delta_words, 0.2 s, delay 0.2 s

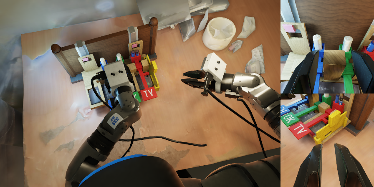R 132 555 252, -83 45 33, 39 3 92, 15. L -77 566 291, -29 34 89, 95 -4 32, 43. Camera 687, 0 94 34, 100 0 0

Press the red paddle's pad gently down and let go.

R left 44 down 14 near 19 tipnear 5 ccw 10 tipright 7 close 15 L left 9 up 9 near 39 tipnear 2 cw 2 open 1
